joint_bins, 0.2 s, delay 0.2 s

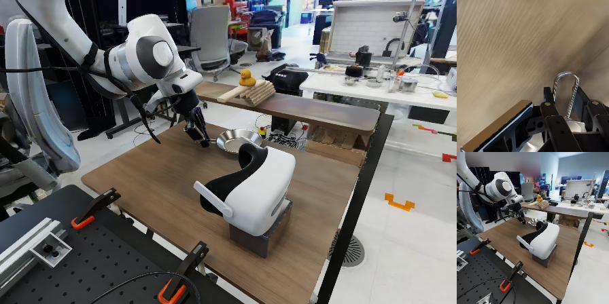R joints 40 45 -25 -109 -3 156 78, 639 124 39, 20 -27 -94, 80 60 0, 24. Camera 196 -318 404, 65 52 -55, 60 -80 -4

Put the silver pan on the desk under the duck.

128 128 128 128 128 128 128 0
